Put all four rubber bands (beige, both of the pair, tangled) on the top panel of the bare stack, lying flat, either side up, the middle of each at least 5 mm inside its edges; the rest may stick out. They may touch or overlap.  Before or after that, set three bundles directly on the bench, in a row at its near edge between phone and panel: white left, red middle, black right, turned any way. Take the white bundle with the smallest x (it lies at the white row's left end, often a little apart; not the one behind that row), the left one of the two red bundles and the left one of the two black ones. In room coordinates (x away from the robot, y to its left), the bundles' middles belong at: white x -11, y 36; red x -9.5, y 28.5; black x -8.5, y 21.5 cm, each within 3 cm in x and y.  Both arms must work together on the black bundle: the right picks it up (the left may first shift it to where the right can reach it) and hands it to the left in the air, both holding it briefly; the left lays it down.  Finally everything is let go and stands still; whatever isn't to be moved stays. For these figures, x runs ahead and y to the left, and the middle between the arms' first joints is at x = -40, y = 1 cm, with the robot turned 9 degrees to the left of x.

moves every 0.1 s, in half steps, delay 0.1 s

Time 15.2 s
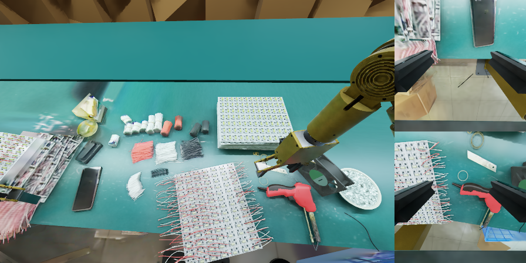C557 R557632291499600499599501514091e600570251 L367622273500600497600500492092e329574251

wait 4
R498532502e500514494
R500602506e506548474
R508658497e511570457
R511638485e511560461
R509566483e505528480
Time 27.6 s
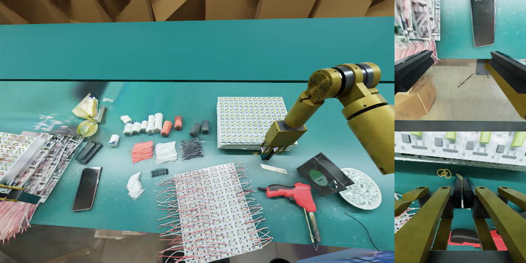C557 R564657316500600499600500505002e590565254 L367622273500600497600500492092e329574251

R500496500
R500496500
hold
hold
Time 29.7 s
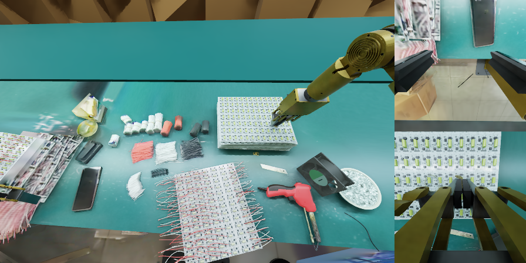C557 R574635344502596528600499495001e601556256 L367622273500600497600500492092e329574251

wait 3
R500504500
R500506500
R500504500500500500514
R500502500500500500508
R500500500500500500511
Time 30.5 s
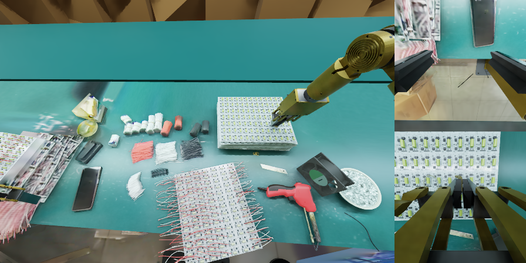C557 R574635344502596529600499495002e601556256 L367622273500600497600500492092e329574251

R500498500500500500505
R500498500500500500512
R500498500500500500510
R500498500500500500517
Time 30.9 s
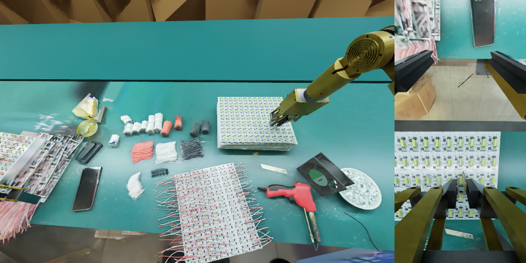C557 R574635344502596529600499495017e601556256 L367622273500600497600500492092e329574251

R500498500500500500512
R500498500500500500522
R500498500500500500516
R500486500500500500526
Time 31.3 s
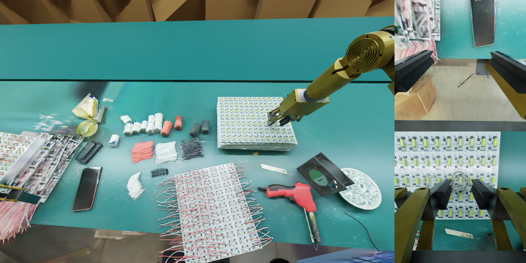C557 R574635344502596528600499495039e601556256 L367622273500600497600500492092e329574251

R500474500500500500518
R500468502500500502512
R500480502
R500492502
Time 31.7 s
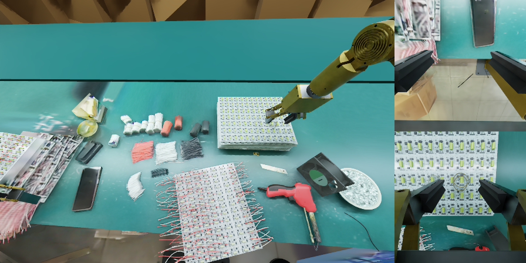C557 R574632343501596528600500495060e601554257 L367622273500600497600500492092e329574251

hold
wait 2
R459512451486498501500e484496501
R394530357462498503500e454488505
R387524339458496501500e448486506
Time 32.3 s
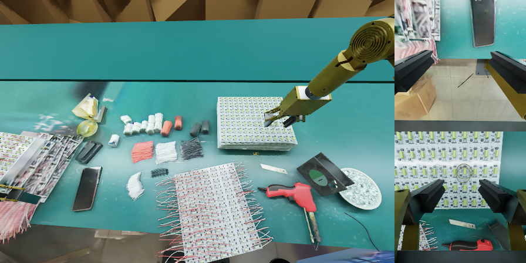C557 R568633334500598519600501495060e599553257 L367622273500600497600500492092e329574251

R444506422480496499500e470492502
R487498485
hold
hold
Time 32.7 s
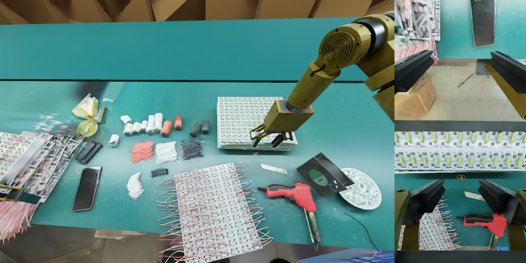C557 R557635319500600506600500497060e593552257 L367622273500600497600500492092e329574251

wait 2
R498546502e496522494
R498634502e489560483
R501658488e489570479
R501588482e495540486
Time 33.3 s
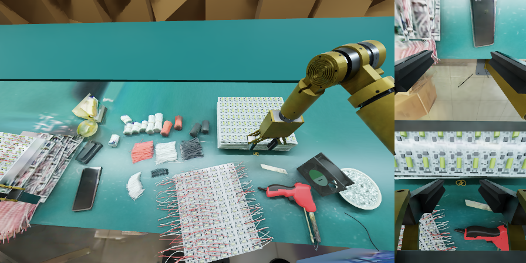C557 R557650320500600507600501496060e592557256 L367622273500600497600500492092e329574251

R499524488
R498500498
hold
hold
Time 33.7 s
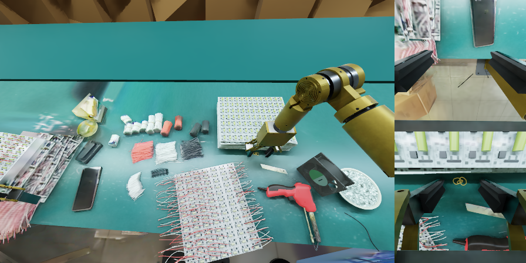C557 R557657319500600506600500496060e592562254 L367622273500600497600500492092e329574251

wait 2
R496500500
R494500500
R494500498
R496500500500498500485
R500500500500500500485
R500500500500500500490
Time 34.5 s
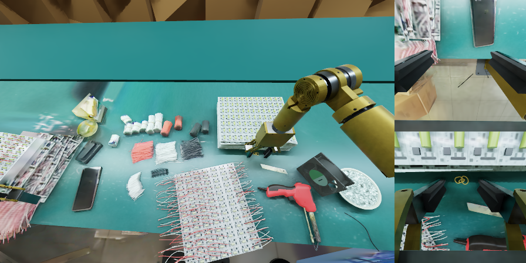C557 R557657318500600506600500497057e591562254 L367622273500600497600500492092e329574251

hold
hold
hold
R500500500500500500488
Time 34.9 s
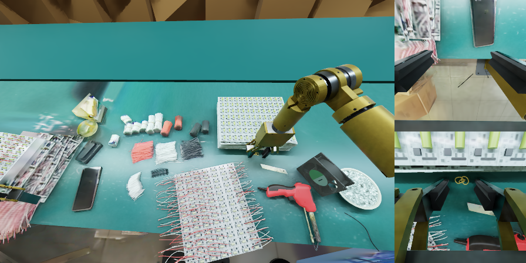C557 R556657319500600506600500496045e591562254 L367622273500600497600500492092e329574251

R500498500500500500488
R500498500500500500480
R500498500500500500487
R500498500500500500481
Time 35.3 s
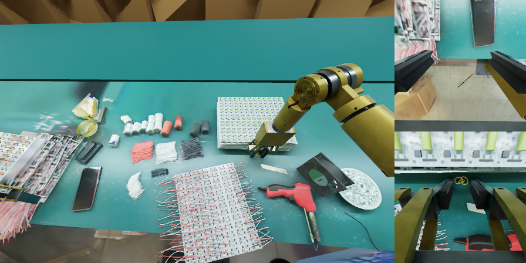C557 R557657319500600506600500496027e591561255 L367622273500600497600500492092e329574251

R500498500500500500488
R500498500500500500478
R500500500500500500478
R500498500500500500478
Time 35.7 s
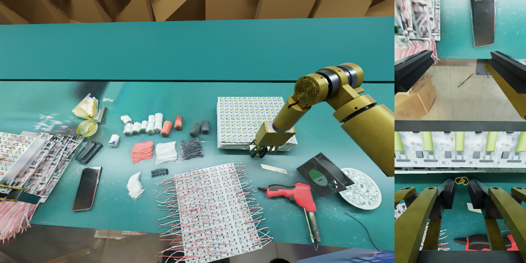C557 R557657319500600506600500497023e591561255 L367622273500600497600500492092e329574251

R500494498
R500496500
hold
hold
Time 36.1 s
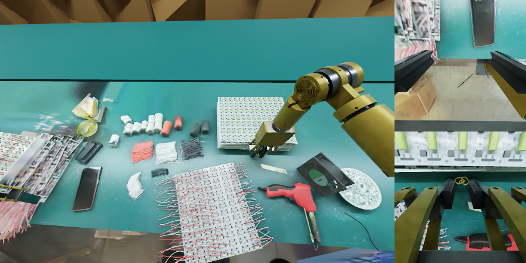C557 R556656318500600506600500497023e591560255 L367622273500600497600500492092e329574251

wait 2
R498454502e504482506
R498370502e509448517
R500348506e511438519
R501416510e507464510
R500478506
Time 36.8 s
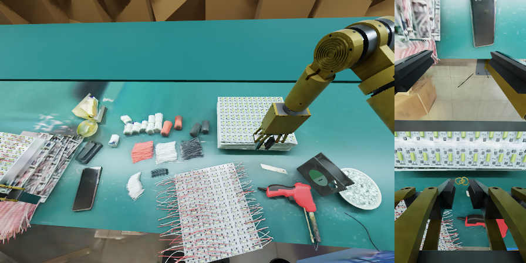C557 R555635318500600506600500497023e592553257 L367622273500600497600500492092e329574251

R500498502
hold
hold
hold
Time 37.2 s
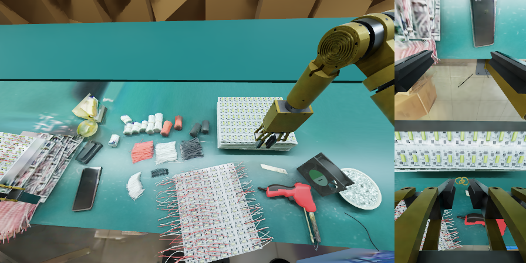C557 R556634318500600506600500497023e592553257 L367622273500600497600500492092e329574251

R496506532510502499490e498506498
R487510599532502498490e488516497
R478504642548502497490e481522493
R476498612538500497490e484518495
R487500543514498499490e492508497
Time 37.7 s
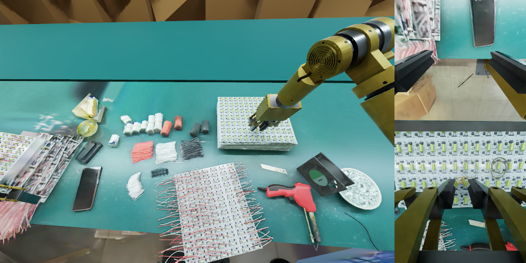C557 R554634340502595530600500495023e590555257 L367622273500600497600500492092e329574251

R496502506
R500500500500500500494
hold
hold
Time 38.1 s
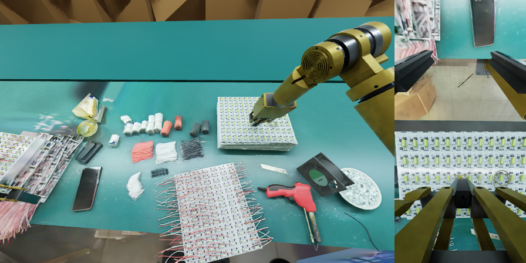C557 R553634344502594533600499496000e589555257 L367622273500600497600500492092e329574251

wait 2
R500504500
R500508500
R500506500500500500514
R500502500500500500512
R500498500500500500519
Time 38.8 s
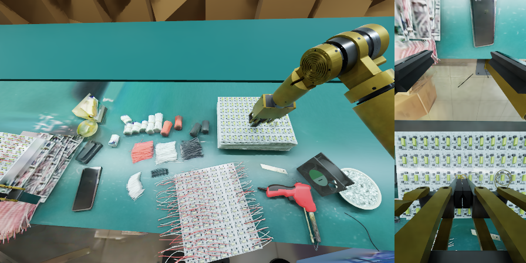C557 R553635344502594533600500496005e589556256 L367622273500600497600500492092e329574251

R500498500500500500510
R500498500500500500514
R500498500500500500510
R500498500500500500515
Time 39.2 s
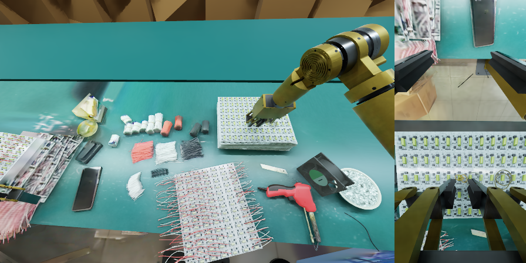C557 R553635344502594533600500496021e589556256 L367622273500600497600500492092e329574251

R502498500500500500510
R500498500500500500519
R500498500500500500514
R500486500500500500523
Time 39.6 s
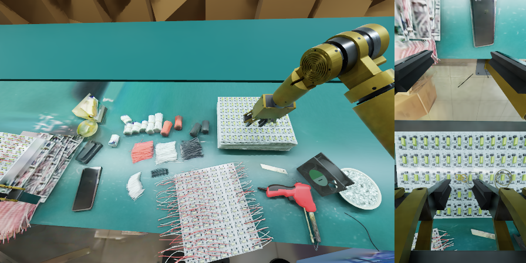C557 R553635343502594533600499496038e589556256 L367622273500600497600500492092e329574251

R500476500500500500516
R500468502500500500511
R500480502
R498490502
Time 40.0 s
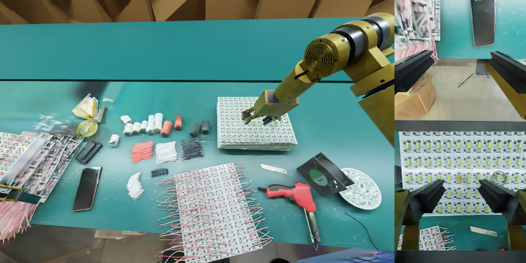C557 R553631343502594533600499495060e589554257 L367622273500600497600500492092e329574251

hold
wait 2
L506502502e502498502
L522506504496504496500e509496507
L543512511492506495500e517492515
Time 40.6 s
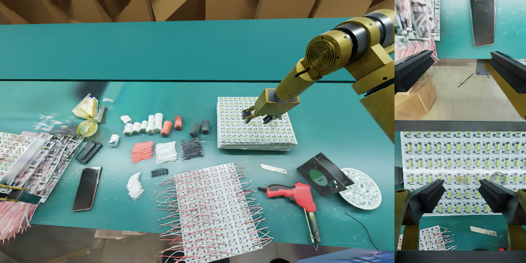C557 R553630343502594533600499495060e589553257 L368622273500600496600499492092e329574251

L561518518487508493500e526486524
L576522525487508493500e534482530
L585528534487508493500e540478533
L589532544489508493500e545472537
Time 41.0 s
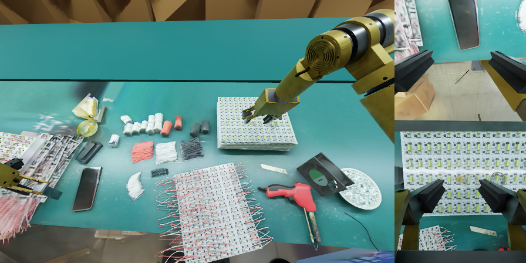C557 R553630343502594533600499495060e589553257 L382627277505599488599493486092e334571256

L586536556491504493500e549468537
L577540571496502494500e553464536
L566542584502500498500e555460536
L551542599506498502500e556458534
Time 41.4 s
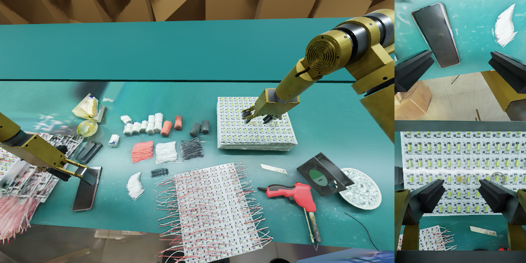C557 R553630343502594533600499495060e589553257 L399635290510598483598487483092e344565263

L534536612512496503500e556456532
L516528623518496505500e552456526
L499520626521496507500e550458523
L485508625521496509500e545460519
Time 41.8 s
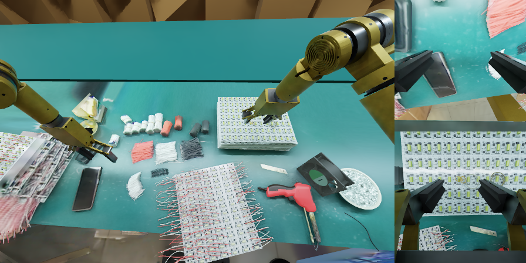C557 R553630343502594533600499495060e589553257 L405642311509599491598490484092e354557269

L476498616523496508500e539464515
L475490600521496509500e529470510
L477488574515498507500e524478506
L487488545510500503500e514488503
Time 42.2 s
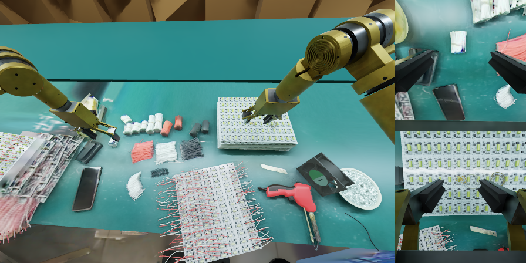C557 R553630343502594533600499495060e589553257 L400643337503600508599499486092e362550272

L495494516e504496502
hold
hold
hold
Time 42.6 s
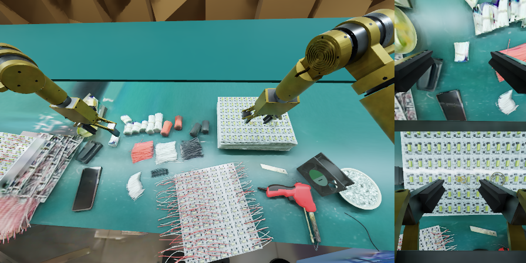C557 R553630343502594533600499495060e589553257 L399642340502599511599500485092e364549272

hold
L502524502e516510499
L504568504498500500500e534528496
L502580498e540534493
L502544494e522520496
L502512496
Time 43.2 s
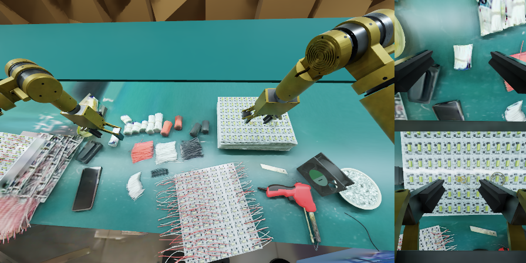C557 R553630343502594533600499495060e589553257 L399652341502599510599500486092e368553272

hold
hold
hold
L502500500500500500460
L500500500500500500460
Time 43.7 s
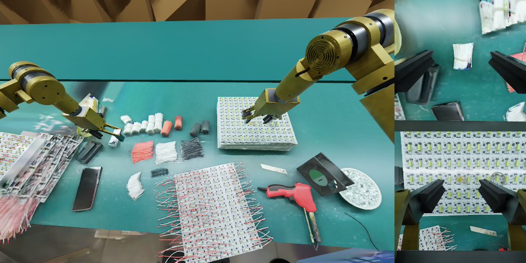C557 R553630343502594533600499495060e589553257 L399653341501599510599500486087e368554271

L500500500500500500460
L500500500500500500460
L500500500500500500467
L500500500500500500480
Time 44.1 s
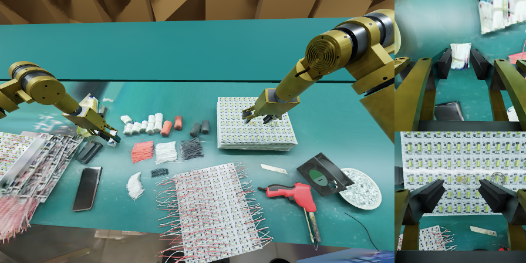C557 R553630343502594533600499495060e589553257 L399653341501599510599500485032e368554271

L500500500500500500483
L500500500500500500484
L500500500500500500484
hold
L500496500
L500490500
L500480500
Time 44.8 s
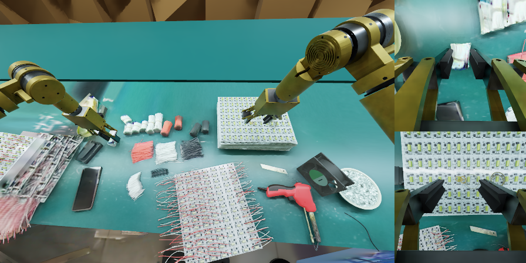C557 R553630343502594533600499495060e589553257 L400653341502599510599500485029e368553272

L500474500
L500470502
L500476502
L500488502
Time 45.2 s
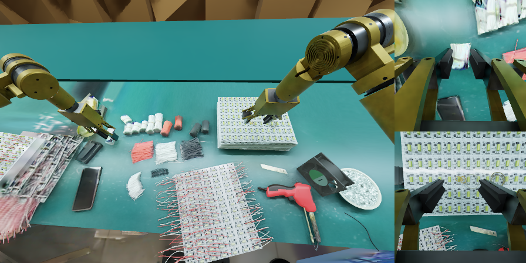C557 R553630343502594533600499495060e589553257 L400648341501599510599500485029e367551272

hold
hold
hold
L502500498e504500500
L507500491e500500500
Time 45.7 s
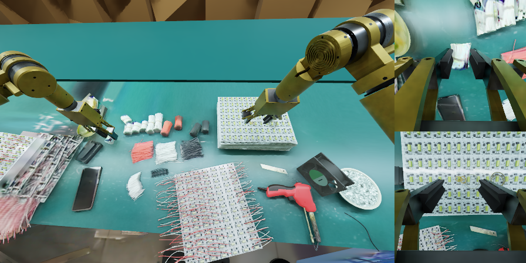C557 R553630343502594533600499495060e589553257 L400647341501599510599500485029e367551272

L517500483e496500500
L522502474498498500490e492500499
L528502464e488502499
L531502452e480502497
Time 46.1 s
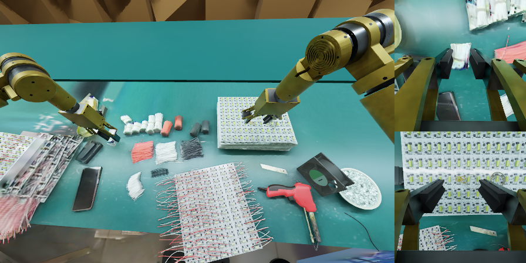C557 R553630343502594533600499495060e589553257 L404647337502599510599499487029e365551272

L532504442498498500490e474504498
L529504432e474504496
L529504420498498500490e472504496
L524506410496498502490e472504494
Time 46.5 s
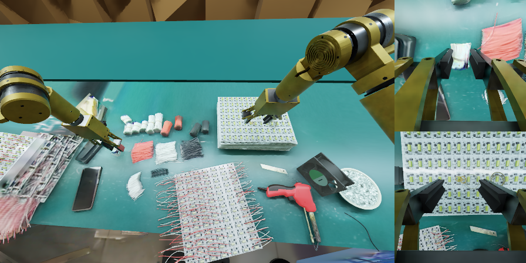C557 R553630343502594533600499495060e589553257 L412647324502600509599499489029e360551271

L517506405496498502490e472502494
L513504399496498500490e468502494
L505502395e465504492
L499502396496498500490e469504492
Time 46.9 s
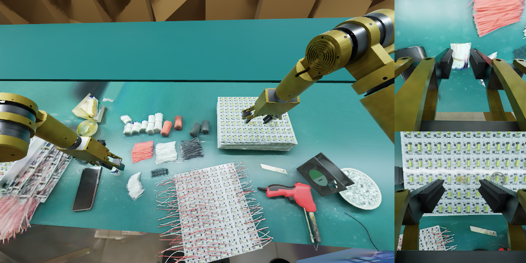C557 R553630343502594533600499495060e589553257 L416648303501600506600499492029e354552270

L495502396e471502492
L489500403496500500490e476502494
L486500411496498500490e478502494
L485498423e481502493
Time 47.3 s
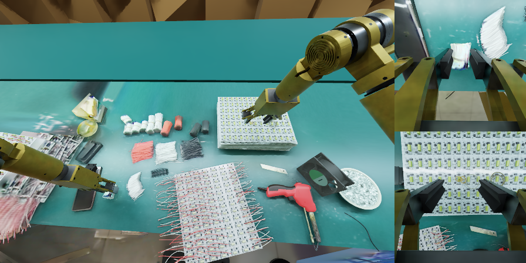C557 R553630343502594533600499495060e589553257 L415648284501600503600499494029e348552269

L486498437498500500490e486502495
L489498455e492502497
L494498474e498500498
L497500490e500500500
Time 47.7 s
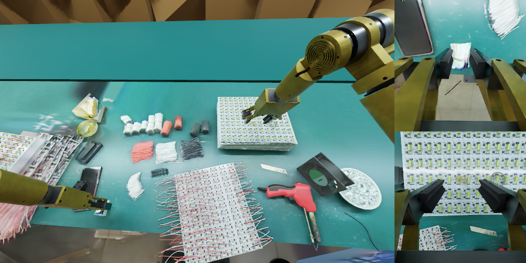C557 R553630343502594533600499495060e589553257 L412648270501600502600499495029e345553268

hold
hold
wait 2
L500510500
L500520500
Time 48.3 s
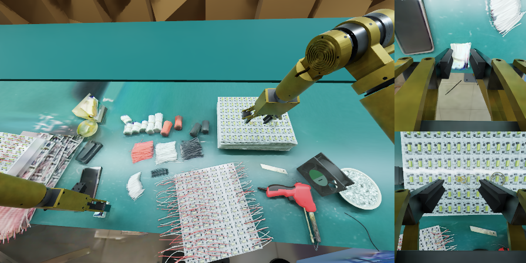C557 R553630343502594533600499495060e589553257 L412648269501600502600499495029e345553267

L500520498
L498516498
L500510498e504524494
L500508498e504526494
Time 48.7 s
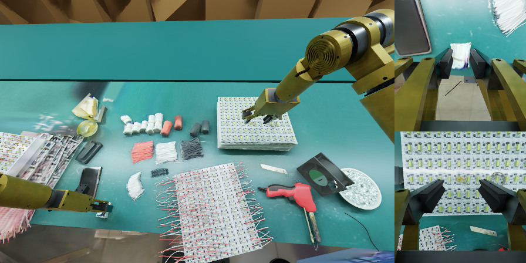C557 R553630343502594533600499495060e589553257 L412651269501600502600499495029e344555267

L502508496498500500520
L500504498498500500520
L500500500500500500516
hold
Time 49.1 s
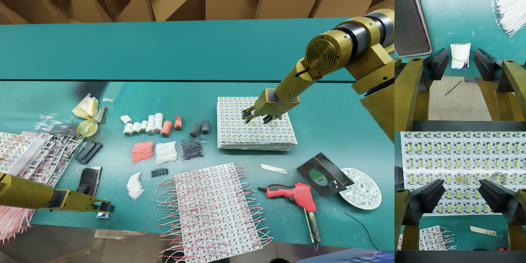C557 R553630343502594533600499495060e589553257 L411653269500600501600500496045e344558266

hold
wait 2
L500488500
L500476500
L502470502
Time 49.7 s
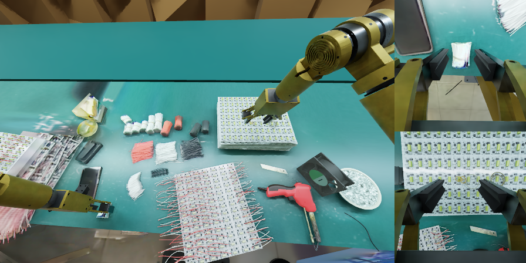C557 R553630343502594533600499495060e589553257 L411651269500600501600500496047e344557266

L502470502
L502482502e504512498
L502482502500500500510e506514498
L504478496498500500510
